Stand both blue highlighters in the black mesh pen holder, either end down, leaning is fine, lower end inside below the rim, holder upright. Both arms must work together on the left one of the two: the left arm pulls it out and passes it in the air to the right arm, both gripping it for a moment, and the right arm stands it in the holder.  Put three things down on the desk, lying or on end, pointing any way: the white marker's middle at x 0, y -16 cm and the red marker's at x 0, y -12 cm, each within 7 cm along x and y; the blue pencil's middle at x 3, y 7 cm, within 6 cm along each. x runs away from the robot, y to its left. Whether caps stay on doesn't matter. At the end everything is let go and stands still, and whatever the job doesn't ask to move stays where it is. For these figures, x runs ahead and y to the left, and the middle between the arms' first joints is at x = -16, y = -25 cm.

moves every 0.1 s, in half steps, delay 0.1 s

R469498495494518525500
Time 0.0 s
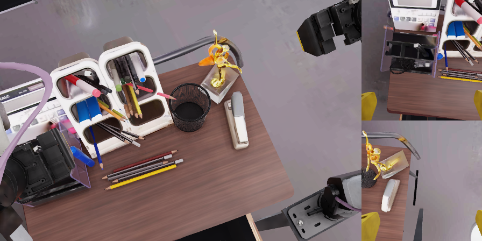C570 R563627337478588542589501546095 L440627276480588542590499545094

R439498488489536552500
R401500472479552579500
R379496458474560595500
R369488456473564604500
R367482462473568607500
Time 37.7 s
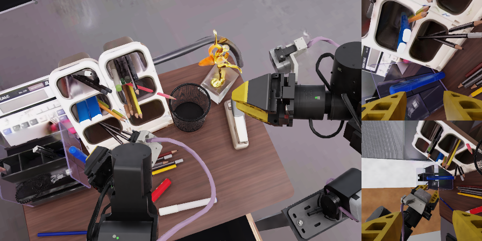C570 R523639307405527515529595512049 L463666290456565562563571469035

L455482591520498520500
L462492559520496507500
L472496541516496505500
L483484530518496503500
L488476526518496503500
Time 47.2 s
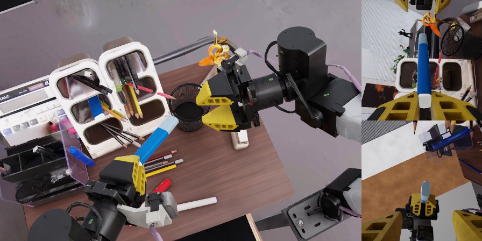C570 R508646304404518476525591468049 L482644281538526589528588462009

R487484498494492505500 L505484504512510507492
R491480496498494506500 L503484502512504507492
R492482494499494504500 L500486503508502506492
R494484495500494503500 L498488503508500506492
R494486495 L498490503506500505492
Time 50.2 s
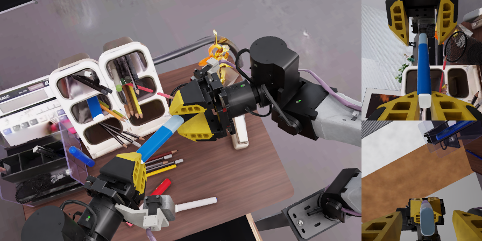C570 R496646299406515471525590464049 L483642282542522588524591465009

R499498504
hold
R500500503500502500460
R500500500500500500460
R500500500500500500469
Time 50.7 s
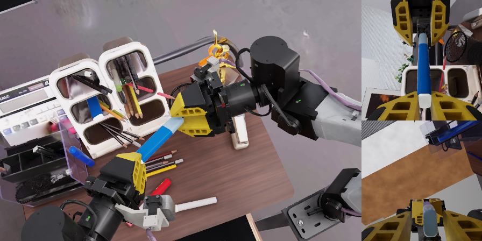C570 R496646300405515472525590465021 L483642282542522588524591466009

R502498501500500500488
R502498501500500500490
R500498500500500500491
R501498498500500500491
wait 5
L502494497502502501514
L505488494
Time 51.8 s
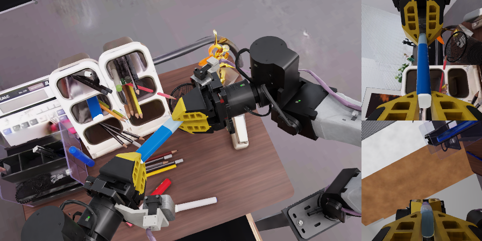C570 R496646300405515472525590464009 L483642282542522588524591465010

L512492487502508501519
L519492484503512502509
L495486476501504498510
L473480470499494494506
R512520504508502486492 L428494489494454491505
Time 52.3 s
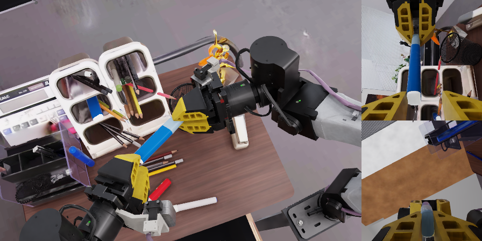C570 R496646300405515472525590464009 L482643279542524588525589463034

R524540508516502472492 L405514514491422488500
R536546512529502454492 L410532531491410488500
R544550518537502443492 L410536541493406490500
R549550524548500428492 L412534545494406491500
R554556528553498418492 L408528544495404494500
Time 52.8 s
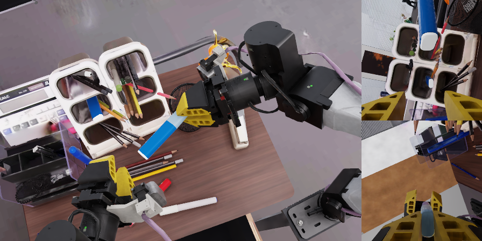C570 R499645303409534478539590478009 L471650282508533594542585467037

R558552540559500409492 L412510552502406491500
R562552551564502403492 L416496560506406492500
R564544555565502401492 L433506575509422494500
R565530560570504402492 L447508585511436496500
R564522565571506403492 L454502586514462501500
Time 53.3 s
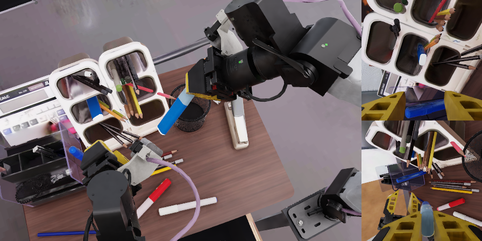C570 R504641314432573506573567511009 L463664293471548582557578474037

R563516566573508405492 L464494583518486503500
R553512566571512411492 L475482561520496503500
R542506568569514417492 L480482547518498503500
R522538551553510435492 L488470536518500503500
R507572535538506448492 L493466530518500503500
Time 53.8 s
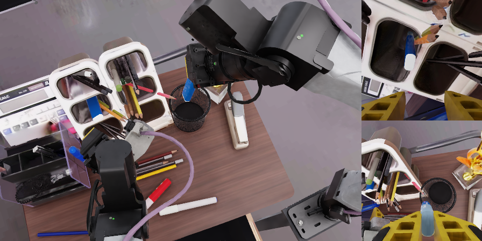C570 R507637324469584545594520528009 L458674301462554575559577475037

R509574522522504464492 L495462526518500503500
R507562515512502477492 L497464525516500502500
R505538514508502486492 L495466524516500502500
R504528508506500489492 L496466522514500501500
R505524506504500488492 L497470520513500502500
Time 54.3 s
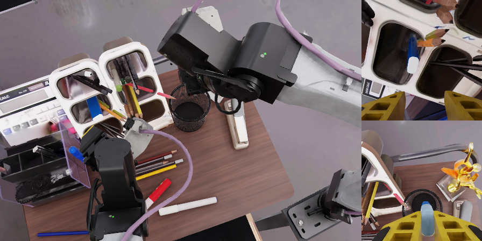C570 R507644327481581555596504528009 L458673302462552577559577477037

R508526503502500487492 L497478515509500502500
R509526502501500486492 L500490507
R509528502499500487492
R507526500499500487492
R504524498498500489492
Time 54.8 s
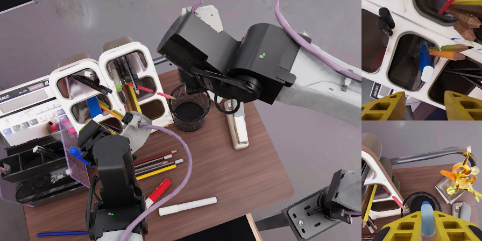C570 R507644327482580557596502527009 L458669305462548579558579481037

R501516498498500493492
R504508498
R506502499
R504500498
hold
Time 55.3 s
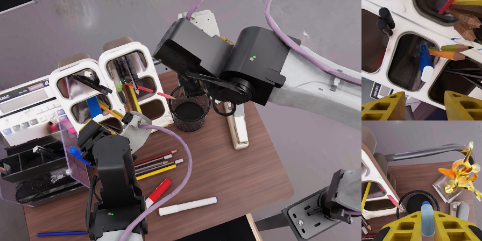C570 R508647327485581556596499528009 L458669305462548579558579481037

hold
hold
hold
hold
R489506504502500507492
R478516509504500511492
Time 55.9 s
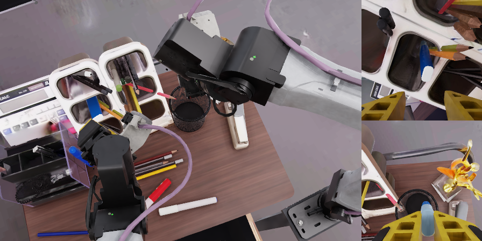C570 R508647327486582556596498528009 L458669305462548579558579481037

R474540511507500515492
R472554511508500516492
R476576509506500512492
R478586509504500511492
R484574505504500508492
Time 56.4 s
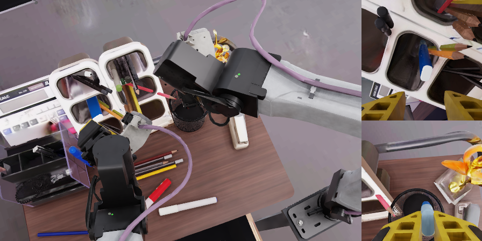C570 R507661327486582556596498528009 L458670304462548579558579480037

R490564503502500507492
R490538503502500507492
R492522501502500504492
R490508503
R490504503
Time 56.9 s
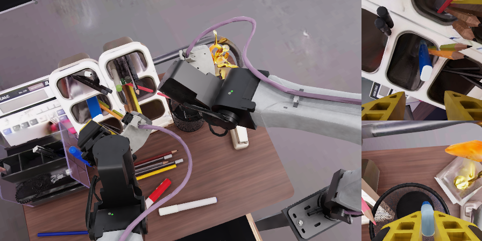C570 R508672327486582555596497528009 L458670304462548579558579480037

R492504501
R494506501
R494506501
R494506501
R497502500
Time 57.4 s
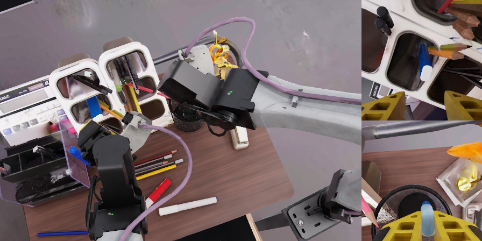C570 R508672327486582556596498528009 L458670304462548579558579480037

hold
hold
hold
R498484499500500503509 L496498512504500501500
R497470500502500504500 L492498524509500502500
R503470500500500503514 L491504533512502501500
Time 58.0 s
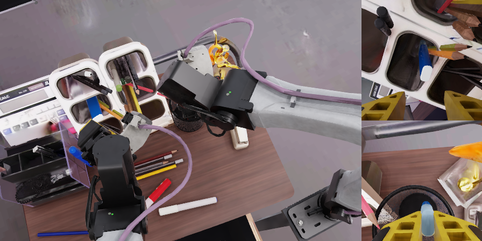C570 R507673327485582556596498528010 L458670305462548579558579480037

R507472498500502500513 L487506535513500502500
R514450488500504500510 L485504534513500502500
R520430480499508502500 L486504529512500501500
R523404472498504503500 L487506521509502502500
R527390470499500504500 L489508514504502501500
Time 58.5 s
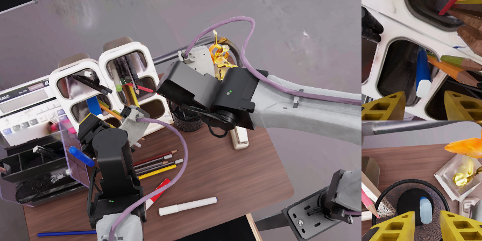C570 R509669325488583555596496527024 L456674310461546580558579483037

R565404476494490498505 L493502510
R599424481488482493505 L497502508
R633440488486478492508 L496498505
R648450495486478492505 L496498505
R647458489485474494508 L496498505
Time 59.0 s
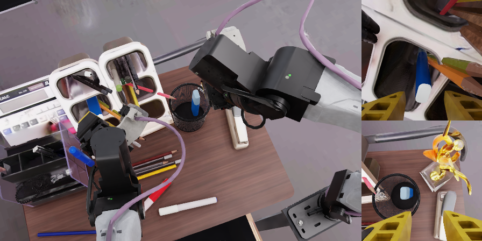C570 R523652324484583553595499531032 L455675311462545580558579483037

R638460488485470494506 L496498505
R629450490488468499508 L498500503
R623438491493468502505
R614434500500474503507
R604426510508480503505
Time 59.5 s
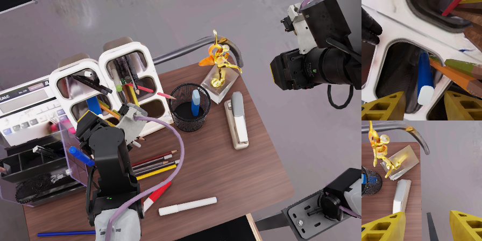C570 R553643328483586548594499534044 L455674312462544581558580484037

R576454511503488502505
R550482510496494502500
R516498499493492502500
R498496496495490504500
R493488492501492506500
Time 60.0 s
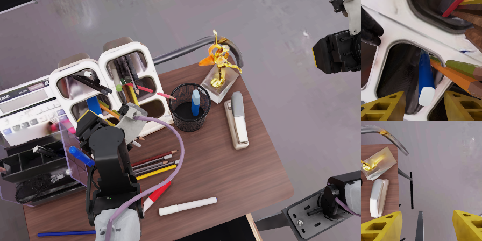C570 R569638332485586548594498533050 L455674312462544581558580484037

R493484492502494507500
R495484494502496507500
R495482494502496507500
R495484494502496507500
R495486496504498505500
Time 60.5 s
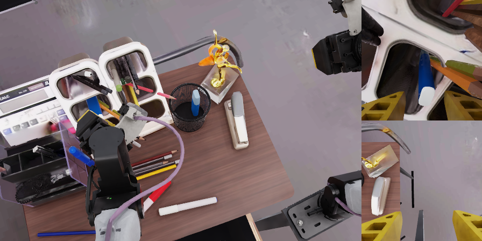C570 R568638331483586547594499535050 L455674312462544581558580484037

R498492496
R500496497
hold
hold
hold
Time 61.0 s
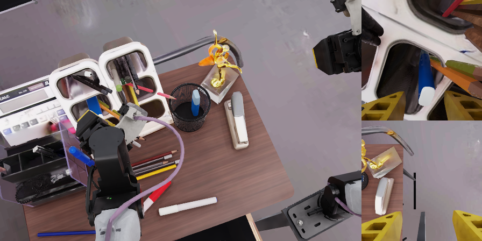C570 R568636331481586548593501536050 L455674312462544581558580484037

hold
L498502499500498500483
L500502500500498500483
L499504502500498500490
hold
L496500505503500500500
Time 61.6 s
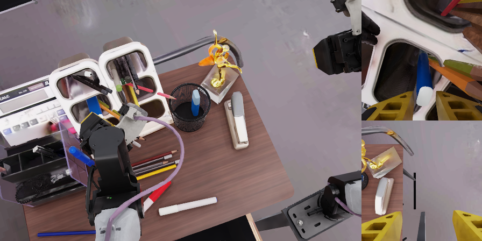C570 R568636331481586548593501536050 L455675312462545581558580483021

L497498508
L497496508
L497494508506500502500
L498492506506500502480
L499494504504500501480
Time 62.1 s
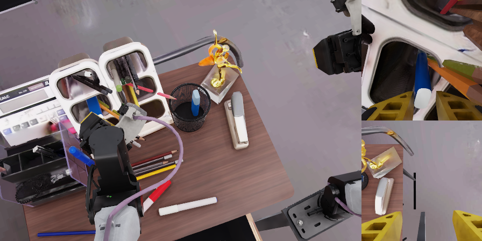C570 R568636331481586548593501536050 L454675312461544581558580484016

L502502501500500500490
L502502501500500500492
L502502501500500500492
L502500501500500500493
L502502501
L502502501
L503500500
L500500500
L506500489497498498493
L510498480494496495493
L513490462492496494493
L516482447486496495493
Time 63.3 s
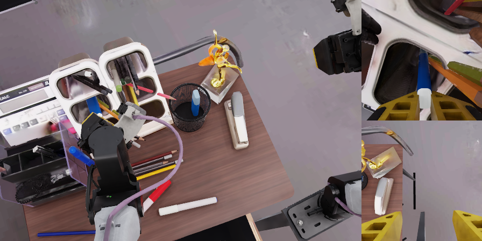C570 R568636331481586548593500536050 L454675312461544581558580485009

L523472432486496495493
L525470422485496497493
L528470411487494498493
L527474406488492499493
L525490395487492501493
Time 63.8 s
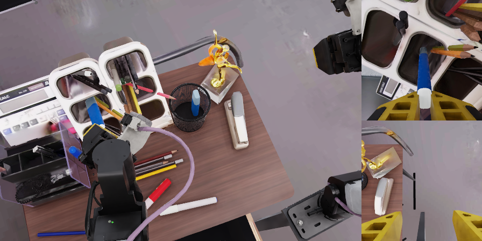C570 R568636331481586548593500536050 L459664301461545580559579485009

L523504388486490502493
L532500389483498503493
L543492395483506503493
L577484425468542503493
L607476452454572506493
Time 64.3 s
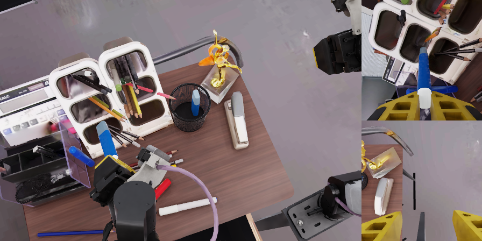C570 R568636331481586548593500536050 L468659284464546581557580480009

L616464488445586507493
L620470506442592507493
L607484524434584511493
L598490532432580515493
L584488544433570517493
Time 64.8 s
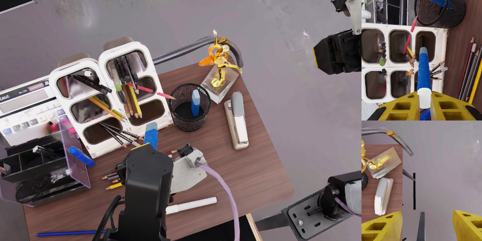C570 R568636331481585548593500536050 L487651288498570571533568434008

L573488546436564520493
L559484548447554518493
L550478550457546515493
L536478539471530509493
L527478530484520505493
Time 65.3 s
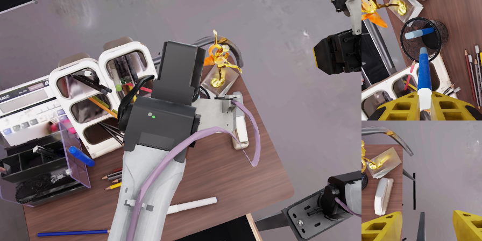C570 R568636331481585548593500536050 L500649308507590543501543410008

L516486499489512502493
L510488483493508500493
L508492476493506500493
L508492476494506498493
L507490478494506498493
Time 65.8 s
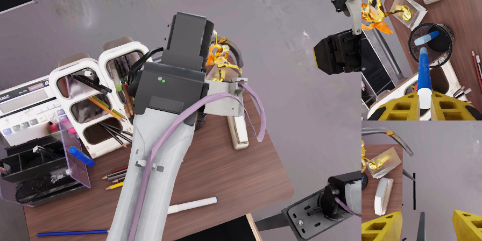C570 R568636331481585548593500536050 L502648312507592539496540408008

L507490480494506498493
L506490482497504498493
L506490489
L503492492
L501492496
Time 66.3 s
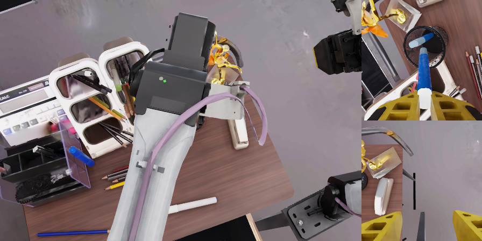C570 R568636331481585548593500536050 L503648310508593536495537407008

L500492497
L500490500
L500492500
L499496502
hold
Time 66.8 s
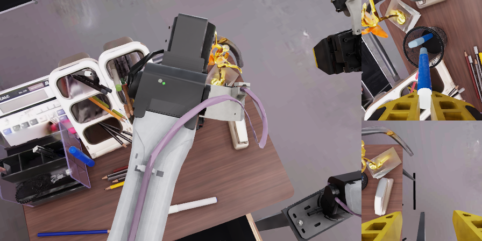C570 R568636331481585548593500536050 L503647309508593537495537407008

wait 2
L501516506494500501493
L503530510488500503493
L505562516475500507493
L508596523463500510493
L509624529452500512493
L509632529449500512493
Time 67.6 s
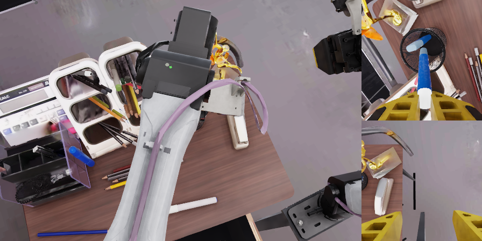C570 R568636331481585548593500536050 L504653313506596528494529404008

L507612525460500510493
L503594517470500507493
L500564503479500505493
L500544500485500504493
L499532494488500503493
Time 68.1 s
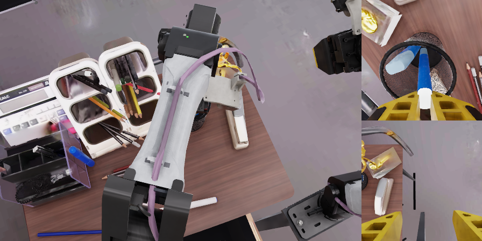C570 R568636331481585548593500536050 L505670319502599511493511401008

L499528494490500503493
L498528493490500503493
L498528493490500503493
L499528492488500503493
L499528492488500503493
L497526490490500503493
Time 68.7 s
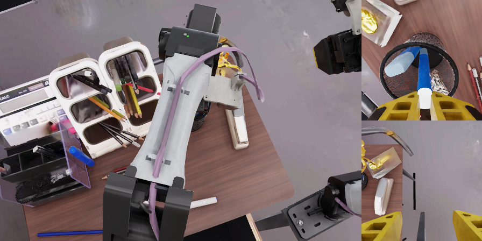C570 R568636331481585548593500536050 L505671319502599510493510401008

L499516492493500502493
L498506493
L498504493
L498504493
L498504496
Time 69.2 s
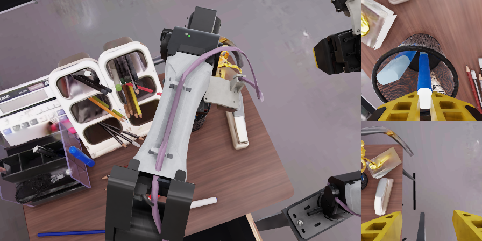C570 R568636331481585548593500536050 L505673319502600507493507401008

L498504496
L498504496
L498504499
hold
hold
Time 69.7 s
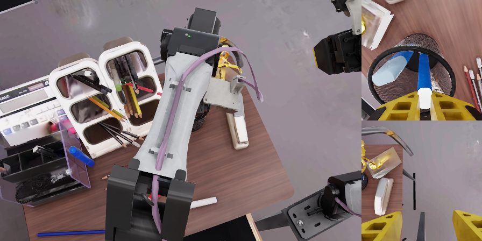C570 R568636331481585548593500536050 L505674318501600506493506400008

hold
L498498499500500500514
L498496499
L498494493497500500510
L496492489494500501500
L497470490
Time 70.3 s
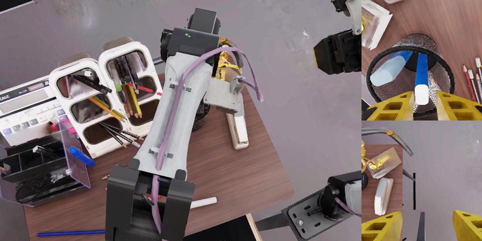C570 R568636331481585548593500536050 L505674317501600505493505400021

L498450496
L483422500514492501505
L465410497526484502505
L450414480541478498508
L446412472558478493505
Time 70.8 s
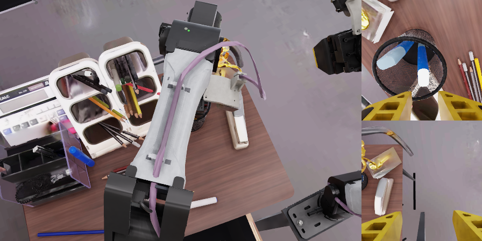C570 R568636331481585548593500536050 L504667316500600507494507400026

L434418454566476491509
L431424449569476491506
L435432437567480490510
L437436431566486489507
L438442422560486489510
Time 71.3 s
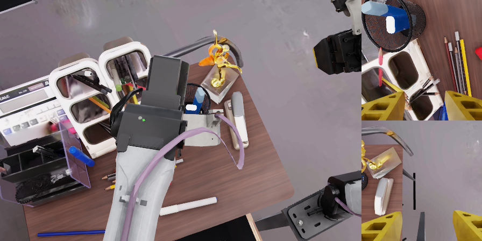C570 R568636331481585548593500536050 L491658297501594535507535407040

L439448418557486490506
L455452442546488492506
L469456467539492494500
L488464499525498496500
L497478510517500497500
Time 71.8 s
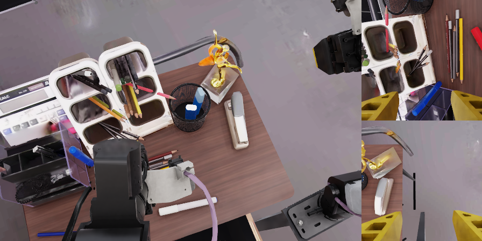C570 R568636331481585548593500536050 L480651280499581559517558420050

L501482516514502498500
L501482516514502498500
L499482514514502498500
L499480514514500498500
L499484512511500498500
